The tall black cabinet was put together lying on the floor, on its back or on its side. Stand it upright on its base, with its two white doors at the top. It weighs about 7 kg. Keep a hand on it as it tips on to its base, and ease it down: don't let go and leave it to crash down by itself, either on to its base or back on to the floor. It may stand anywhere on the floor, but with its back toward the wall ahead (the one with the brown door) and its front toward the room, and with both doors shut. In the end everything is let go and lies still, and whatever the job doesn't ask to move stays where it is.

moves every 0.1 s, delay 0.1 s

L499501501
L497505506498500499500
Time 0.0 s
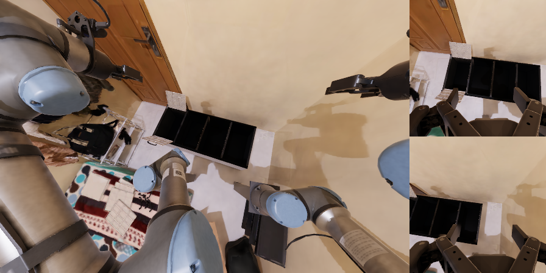C570 R596582309508587548598501482087 L418583338506588548599502484088

L494511512496500499500
L491518520494500498500
L488524526493501498500
L487532532491501497500
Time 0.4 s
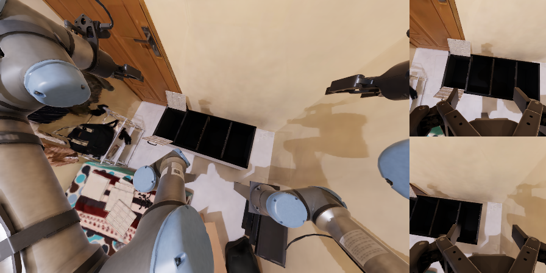C570 R596582309508587548598501482087 L415587343508590543599499484088

L487541537489501497500
L488550541487501497500
L490560543485501497500
L493570544484502498500
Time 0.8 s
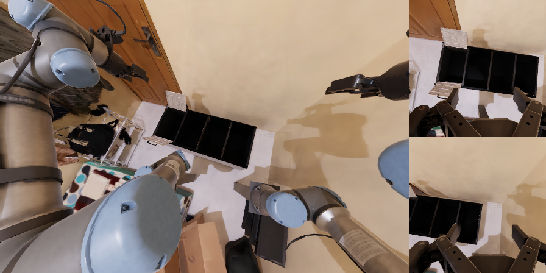C570 R596582309508587548598501482087 L410606358513595527598492483088

L497580544483502499500
L501590542483503499500
L507599538482503500500
L512607532482503501500
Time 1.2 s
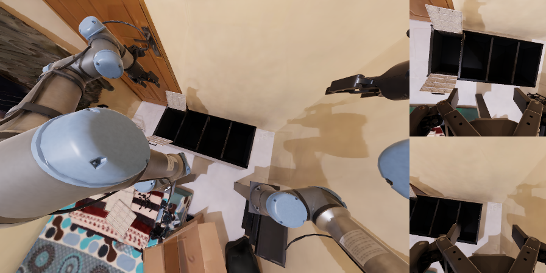C570 R596582309508587548598501482087 L410638373515599505598486483088

L518614525481504502500
L521619515481504503500
L525623506481505503500
L528624495482505505500
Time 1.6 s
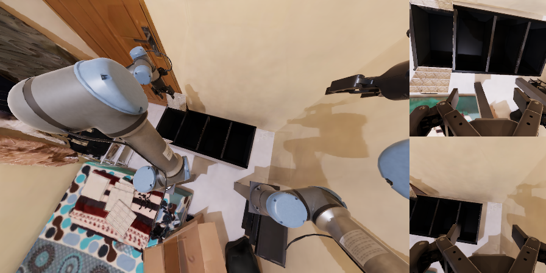C570 R596582309508587548598501482087 L416675380512598484597485481088

L529624485482505505500
L530620475483506506500
L528616467483506506500
L527609459485506506500
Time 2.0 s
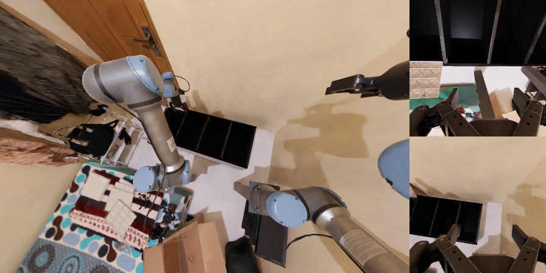C570 R596582309508587548598501482087 L427719374504592461597487478088

L523601453486506506500
L520591450488506506500
L517581450489506506500
L514570452490505506500
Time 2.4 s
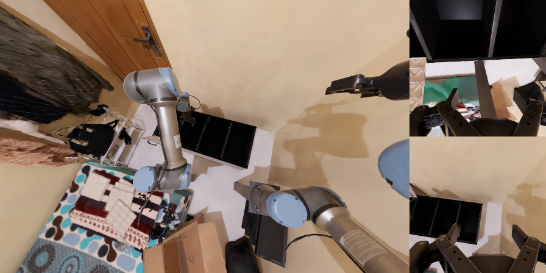C570 R596582309508587548598501482087 L436758354492583445596490472088

L511558456492504505500
L507545463494503504500
L505533472496503503500
L503520482497502502500
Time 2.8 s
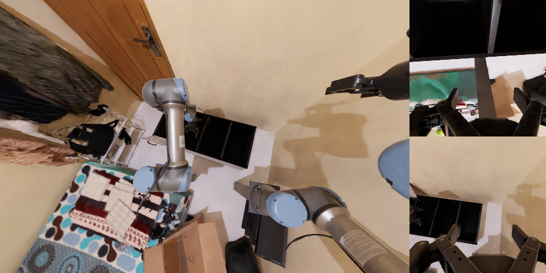C570 R596582309508587548598501482087 L439775341486578439595493469088

L502509493
L500502498
hold
hold
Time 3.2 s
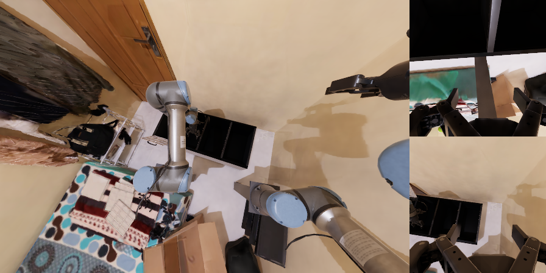C570 R596582309508587548598501482087 L439778338484576437595493468088

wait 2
L500506499
L500512498502500500500
L501517497503500500500
L501516496503500500500
L501516495503500499500
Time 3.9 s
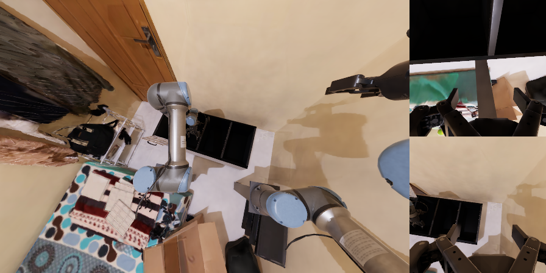C570 R596582309508587548598501482087 L439783338484578440595494468088

L500516495
L500517495503500499500
L500516496
L500515496503499500500
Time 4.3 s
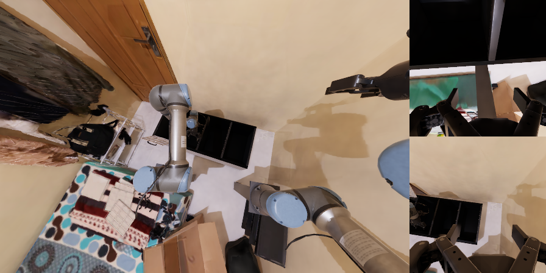C570 R596582309508587548598501482087 L439789336485580442594495468088

L501515496503499500500
L500516496503499500500
L500517496503500499500
L500517496
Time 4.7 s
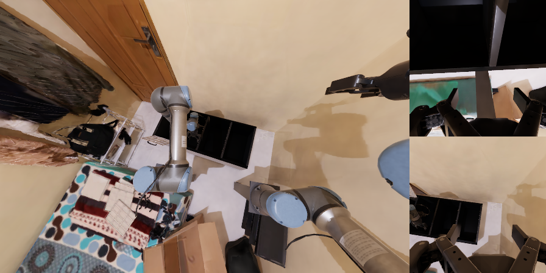C570 R596582309508587548598501482087 L439794335485582445595496468088

L501516496503500499500
L501516496503500500500
L501515496503500500500
L500515496503500500500
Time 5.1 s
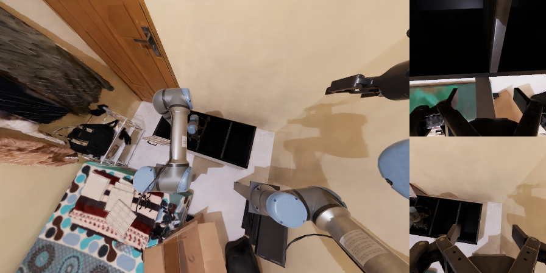C570 R596582309508587548598501482087 L440800333486584448595496468088

L500515496
L500516496503500500500
L500517496503500500500
L501517496503499499500
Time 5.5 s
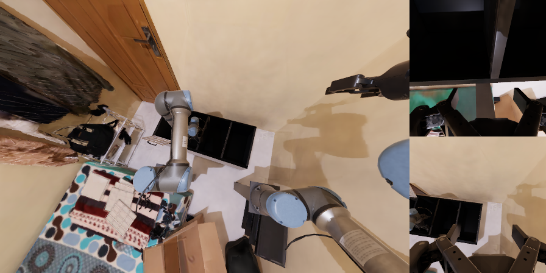C570 R596582309508587548598501482087 L440806332486586452595497468088

L501517495503499499500
L501516496
L500515497503500500500
L500515497
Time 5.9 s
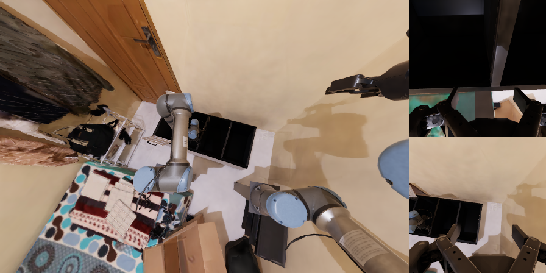C570 R596582309508587548598501482087 L440812330487588454595498468088

L500515497503500500500
L500516496503500500500
L500516496504500500500
L500517495
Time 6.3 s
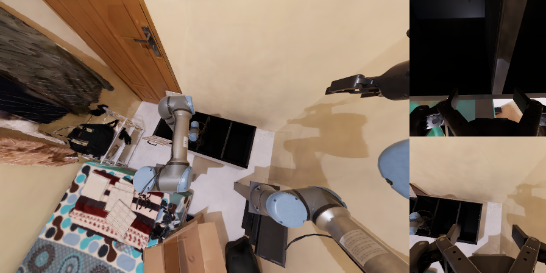C570 R596582309508587548598501482087 L440816329487589457595499468088

L500517496503500499500
L500513497
L501513497503500499500
L501514497
